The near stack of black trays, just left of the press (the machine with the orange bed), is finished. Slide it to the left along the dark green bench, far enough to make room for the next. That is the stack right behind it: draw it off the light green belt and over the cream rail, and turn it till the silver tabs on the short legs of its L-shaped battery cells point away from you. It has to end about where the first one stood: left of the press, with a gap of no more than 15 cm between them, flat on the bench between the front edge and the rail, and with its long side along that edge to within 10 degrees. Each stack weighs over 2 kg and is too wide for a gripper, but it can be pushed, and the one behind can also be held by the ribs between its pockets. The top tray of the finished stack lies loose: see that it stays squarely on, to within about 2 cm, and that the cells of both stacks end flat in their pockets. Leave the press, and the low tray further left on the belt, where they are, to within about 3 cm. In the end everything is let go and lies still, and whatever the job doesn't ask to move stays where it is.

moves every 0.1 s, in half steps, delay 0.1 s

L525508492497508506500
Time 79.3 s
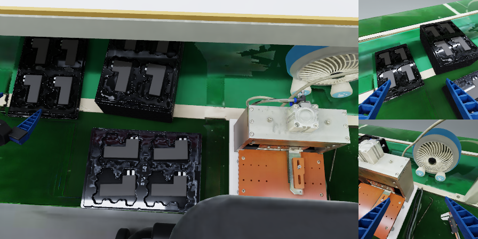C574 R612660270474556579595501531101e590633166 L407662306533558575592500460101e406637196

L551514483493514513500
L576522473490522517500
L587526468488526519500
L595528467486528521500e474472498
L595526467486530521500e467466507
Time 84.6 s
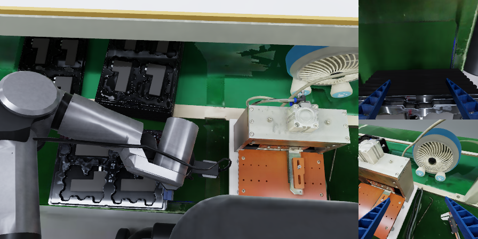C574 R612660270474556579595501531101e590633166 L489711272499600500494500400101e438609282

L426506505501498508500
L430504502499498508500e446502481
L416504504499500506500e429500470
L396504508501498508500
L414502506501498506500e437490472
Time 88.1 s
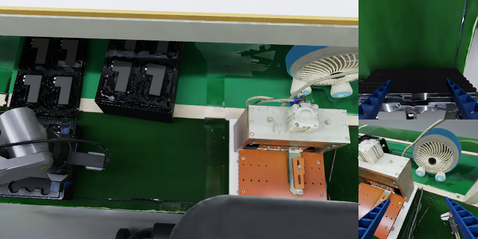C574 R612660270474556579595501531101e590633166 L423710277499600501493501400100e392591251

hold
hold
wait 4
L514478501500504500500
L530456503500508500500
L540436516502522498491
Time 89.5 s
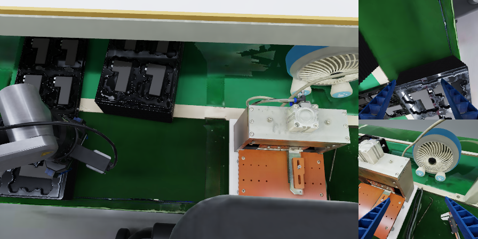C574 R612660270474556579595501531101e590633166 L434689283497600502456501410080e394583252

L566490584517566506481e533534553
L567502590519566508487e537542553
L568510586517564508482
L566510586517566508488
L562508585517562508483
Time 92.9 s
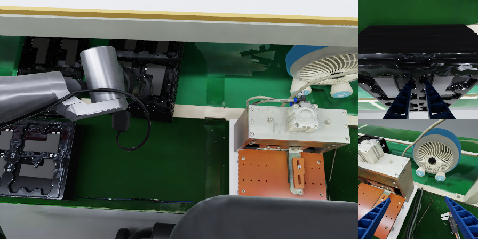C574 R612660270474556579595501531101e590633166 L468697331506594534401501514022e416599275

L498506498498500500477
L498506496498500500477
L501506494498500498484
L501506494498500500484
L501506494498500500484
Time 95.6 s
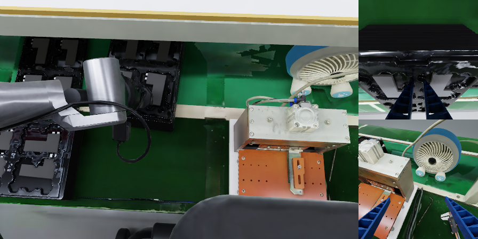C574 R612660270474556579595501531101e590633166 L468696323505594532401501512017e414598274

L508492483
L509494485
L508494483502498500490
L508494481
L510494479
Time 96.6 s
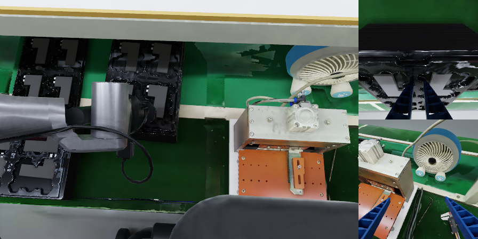C574 R612660270474556579595501531101e590633166 L470696313504594534400501508017e412599273

L510498473500500500490e495514494
L510498473e495516494
L511498471498498498490
L511498471
L511500471
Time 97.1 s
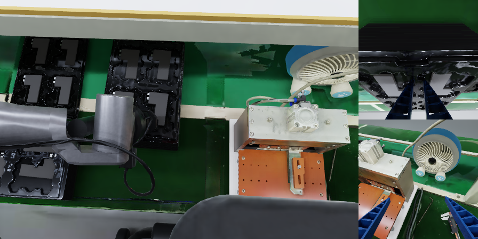C574 R612660270474556579595501531101e590633166 L471695307503594534400501506017e412602272

L511500471500500498490
L511500469
L511500469500500498490
L509500469
L509500469498500500490
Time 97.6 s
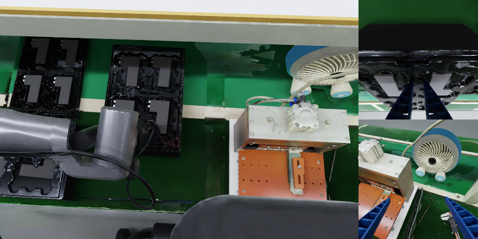C574 R612660270474556579595501531101e590633166 L472695300503594534400501505017e412604271

L509498469e509498507
L511498469500500498490
L509498471
L512496473500500498490
L512496473e513496511
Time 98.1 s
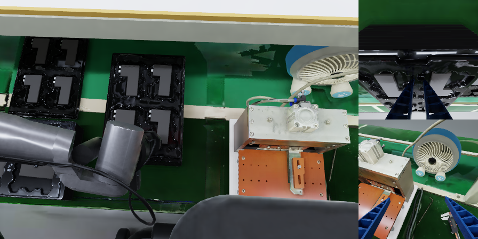C574 R612660270474556579595501531101e590633166 L473696294502594534400501503016e413604272

L512498473500500498490e515492513
L510496475
L510496473500500500490
L511496471
L511498471
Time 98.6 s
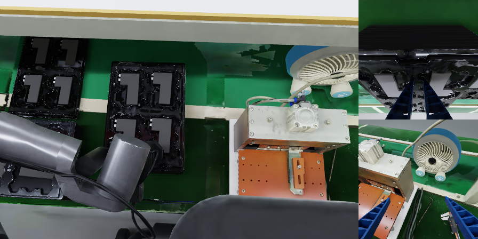C574 R612660270474556579595501531101e590633166 L474696287501594533400501502016e416605274

L509498471e519494514
L509498471500500498490e524490516
L510496475
L510498479
L509498485
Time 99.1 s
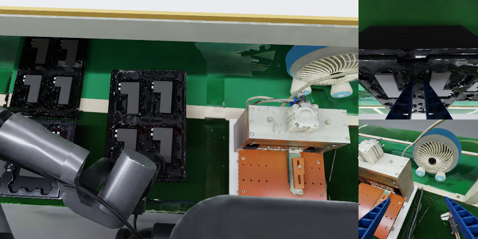C574 R612660270474556579595501531101e590633166 L475696281501594533400501500017e419605276

L507500487
L507502487502500498490e517496510
L507502487e519496512
L507502489
L509504487
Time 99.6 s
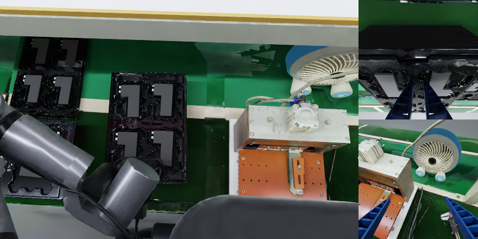C574 R612660270474556579595501531101e590633166 L475697279501594535400501500017e422606277

L508506483
L508508481
L508508481
L508508481494500499490
L508508481494500499490
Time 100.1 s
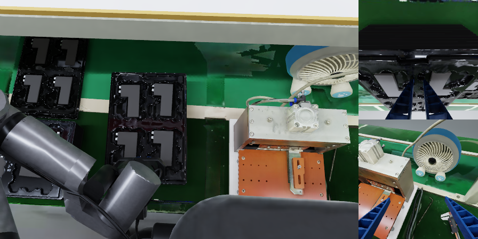C574 R612660270474556579595501531101e590633166 L475697279500593536400500500017e422606277

L508508481494502497490
L508508481494502497490
L500500500500500500490
hold
L500500498
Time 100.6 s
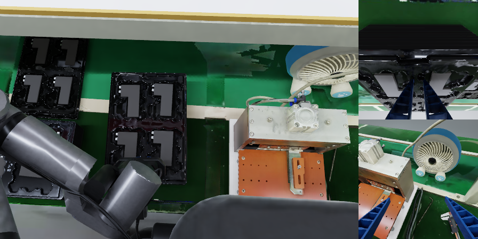C574 R612660270474556579595501531101e590633166 L475697279500593536400500499017e423606277

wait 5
L500498498500500500514
L500498498500500500512
L499482494500500500511
L499468492
L502472504498510500500
L504484518494520503500e490448505
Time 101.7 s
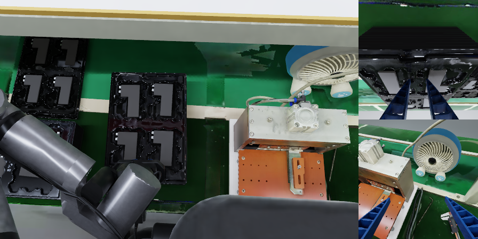C574 R612660270474556579595501531101e590633166 L475693277501594534400500503028e422602278

L501492534490528505506e484438501
L498496542489534507506
L497498553487538507508
L499500556485544507505
L498498564485548507507e485472491
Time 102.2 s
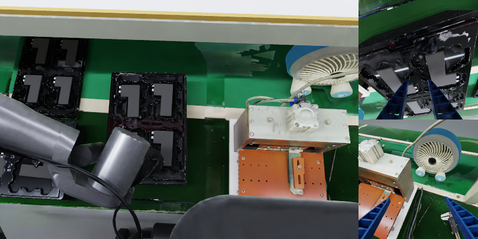C574 R612660270474556579595501531101e590633166 L476693284504598522406497533037e419591277

L498498564485550509505e493488495
L501500558485544507506
L503498554486538505500
L502498544488532505500
L499500536490528505500e513516509
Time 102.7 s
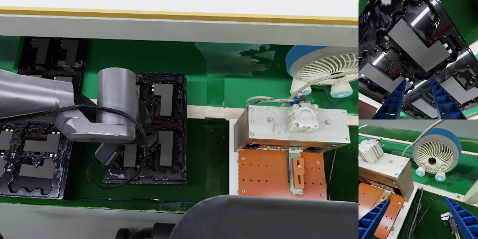C574 R612660270474556579595501531101e590633166 L475693297503600505428499570045e420586278

L500500526492522505500e509520505
L502500520494514503500
L503500512498506502500
L501500506
hold
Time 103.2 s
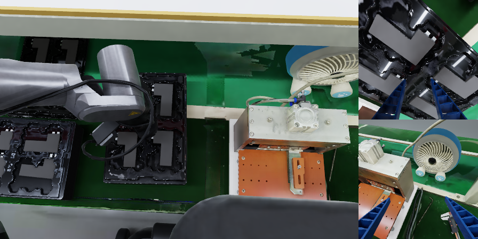C574 R612660270474556579595501531101e590633166 L475693301500600499439500579045e422588279

hold
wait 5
L500504504
L501510506500502498500
L500516502
L500516498
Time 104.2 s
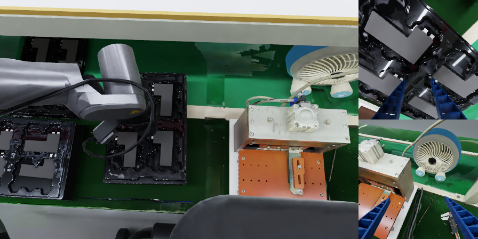C574 R612660270474556579595501531101e590633166 L475694303500600500440500580045e423589279

L500512498
L498506498
L498504496
L498504496498500500491
L498504496498500500492
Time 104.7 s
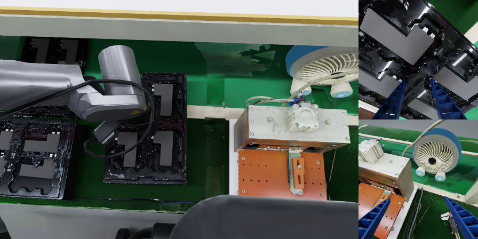C574 R612660270474556579595501531101e590633166 L476695303501600500440500580043e423590280

L498508496500500500495
L498510498
L498512500
L500512500
L500508500
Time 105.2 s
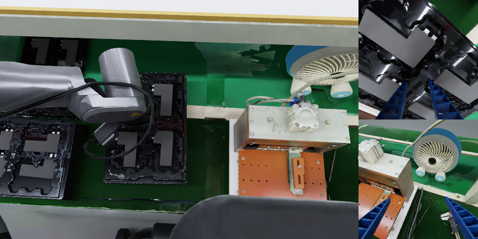C574 R612660270474556579595501531101e590633166 L475697302501600500440500580038e423591280

L500500500
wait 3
L500500500500500500462
L500500500500500500462
L500502500500500500463
L500502500500500500463
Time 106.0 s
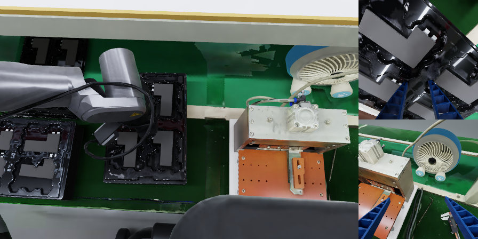C574 R612660270474556579595501531101e590633166 L475697302501600500440500580037e423591280

L500500500500500500463
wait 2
L500498500
L500494500
L500492500
L500488500
L500486502
L503482506
L507476509
L509472513
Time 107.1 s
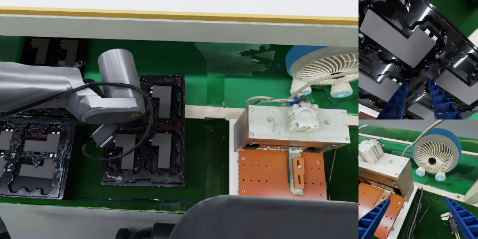C574 R612660270474556579595501531101e590633166 L474697301499600498439501580036e422590279

L511470515
L511468515
L515466511504504496490
L517466506504506498490
L522468498504510498490
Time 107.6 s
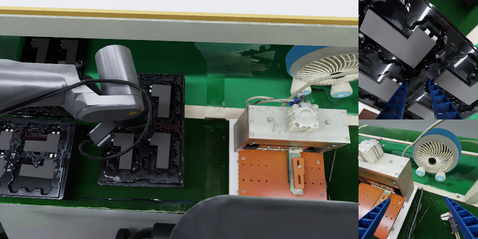C574 R612660270474556579595501531101e590633166 L474693300499600498441501581036e422588279

L527468491504514496490e496494498
L531470485504524496490e496498498
L532474481504528496490
L527480483504534498490
L525482488504540498490
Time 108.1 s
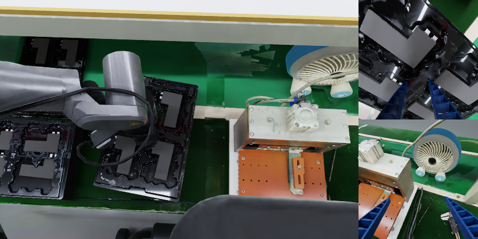C574 R612660270474556579595501531101e590633166 L478689294499600498456501590036e421587279

L518482502504546498490
L511486509504552498490
L509488511504562498490
L509488511504570496490
L509488511502572496490e494508497
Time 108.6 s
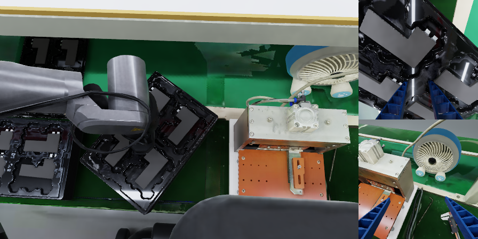C574 R612660270474556579595501531101e590633166 L480688292499600499513501599036e422587279

L509488511502570498490e494510499
L509488511504562498490
L511490509504554496465
L504496496500546498480
L501498486500540500500
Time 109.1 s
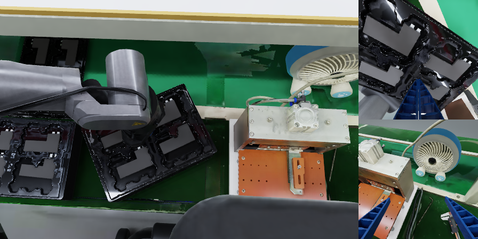C574 R612660270474556579595501531101e590633166 L481687293500600500560499580000e422588279

L500500500500500500500
L500500500500500500500
L500500498500508500500
L502500496
hold
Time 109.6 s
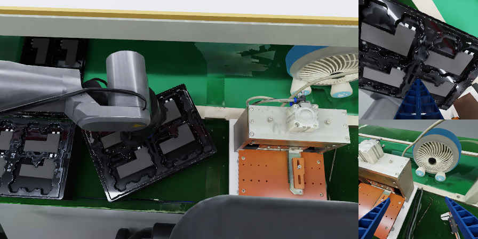C574 R612660270474556579595501531101e590633166 L481687293500600500568499573000e422587279

hold
L508500495500492500514
L515502493500484500506
L523504488500476500505
L527506485500470500500
L537506483498462500509
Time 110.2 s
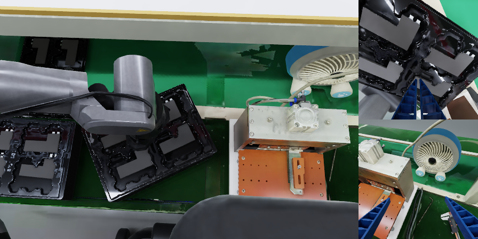C574 R612660270474556579595501531101e590633166 L484688291500600501556499583005e424588280

L542508480498456500508
L550510477500448500514
L554510473500440500510
L556510471500440500514e543534512
L554510473498442500509e545534510
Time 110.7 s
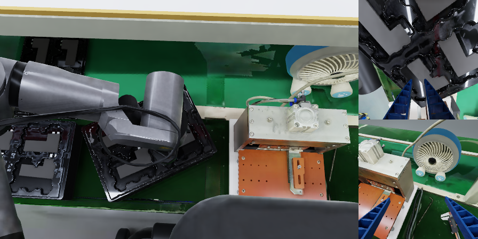C574 R612660270474556579595501531101e590633166 L497690285500600501505499600025e435594284

L550510475498448498511
L542508480500454498507
L535508483500464500509
L531506485500470500506
L523504490500476500505
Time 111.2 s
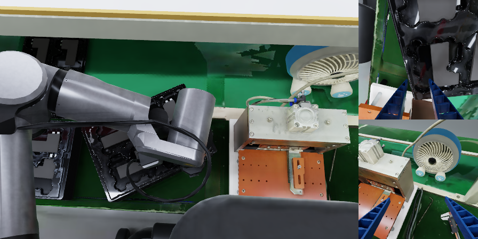C574 R612660270474556579595501531101e590633166 L506692280500600500468500595039e443599285

L517504492498482500500e524488504
L508502497498490500500e516484504
hold
hold
hold
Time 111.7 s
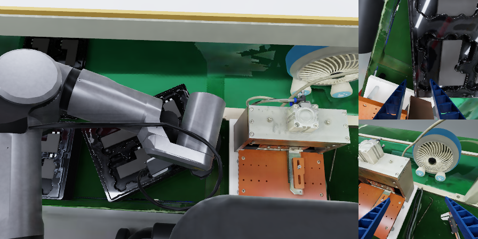C574 R612660270474556579595501531101e590633166 L509693279500600499458501591042e448598286

hold
L498504502
L498508502
L498510500
L498508498
L500510498e508494501
L500510500e510494501
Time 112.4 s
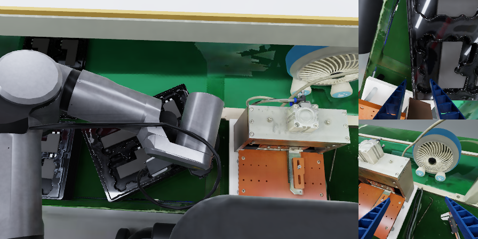C574 R612660270474556579595501531101e590633166 L509695279500600499458501591042e448599285

L500510500
L500508498
L502508498
L500508500
L500508498
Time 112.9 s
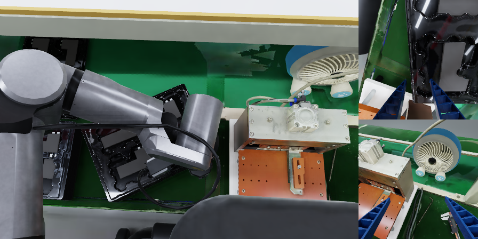C574 R612660270474556579595501531101e590633166 L509696279500600499458501591042e448598286

L500506498
L502504498502502500460
L502502498502500500460
L500502496500500500471
L502502496498502500483
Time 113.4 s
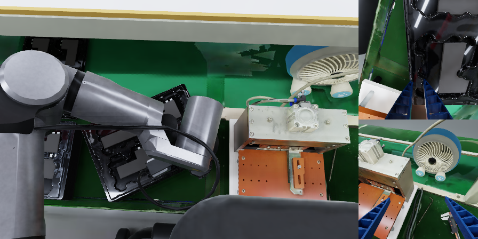C574 R612660270474556579595501531101e590633166 L509697280500600501458499591018e449599286

L502502496498502500483
L502502496500500500482
L502500496
L502500496
L502502496
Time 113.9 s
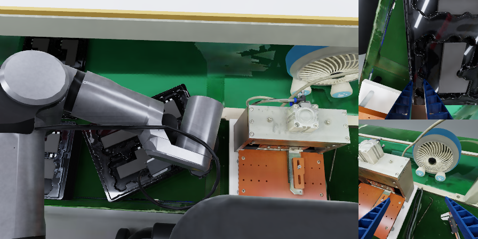C574 R612660270474556579595501531101e590633166 L509697280500600500458500591018e449599286

L502502496
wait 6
L499500494
L497500492500504500490
L495500488498506500490
L493500487498506500490
L490504483498506502490
L488508483500508502490
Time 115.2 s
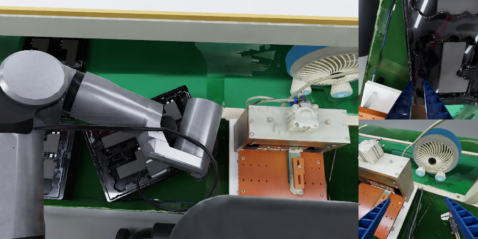C574 R612660270474556579595501531101e590633166 L509697278501600500461500592018e448599286

L486510479500510502490
L481508474498510502490
L477506472496510502490
L473510472496510504490
L471512471496512504490
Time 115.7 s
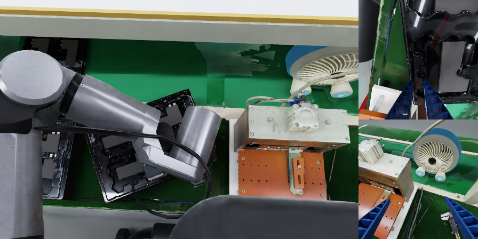C574 R612660270474556579595501531101e590633166 L508697275502600502469499595018e447599285

L469510467496512504490
L467510465497512506490e488506499
L466510463497512506490
L467508467499512506490e490504499
L467506465497512506490
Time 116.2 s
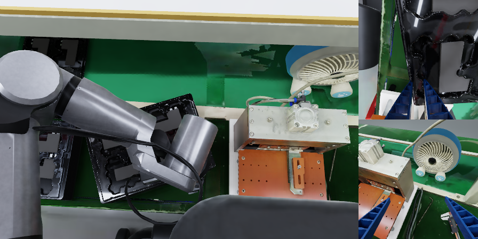C574 R612660270474556579595501531101e590633166 L506698271503600501478499597018e446599285

L469502473497510506490
L472502475498510504490
L474506476498510504490
L478510480498510504490
L476510478498510504490
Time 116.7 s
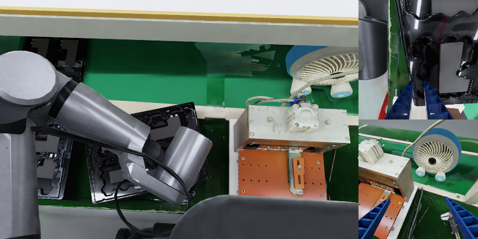C574 R612660270474556579595501531101e590633166 L502698265502600500487500599018e444599285

L473508472498510504490
L471506471498510504490
L471506471499510506490e487516495
L471506471497510506490e487516495
L467508465497512506490e486518495
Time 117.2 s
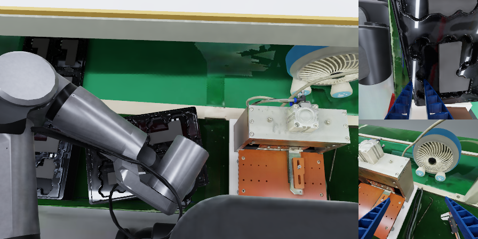C574 R612660270474556579595501531101e590633166 L501698262502600502497498600019e444599285

L471510469496506504490
L471510467496508504490e487516495
L471508467495508507490
L471510465493506507490e492514497
L473508466495506507490e490516497
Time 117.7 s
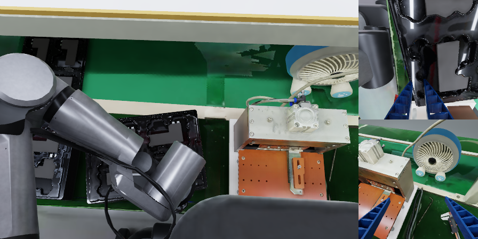C574 R612660270474556579595501531101e590633166 L499698261503600503502497600019e443600285

L475506466495504507490
L475506468493504507490
L479504474494504505490
L477506470494504505490
L480504476494504505490
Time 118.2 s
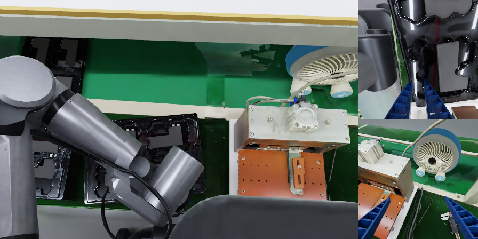C574 R612660270474556579595501531101e590633166 L498698258502600502505498600019e442601284

L484508481494500505490
L484512481494500505490
L484510481494500505490
L500500500500500500490
hold
L498500498
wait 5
L496500496
L491500495
L487502491
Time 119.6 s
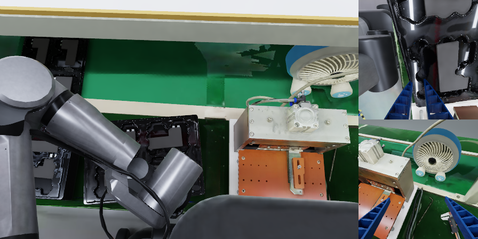C574 R612660270474556579595501531101e590633166 L497698257502600502506498600019e441601284

L485506489
L481508488
L474508484
L468506481
L466506479497500506490
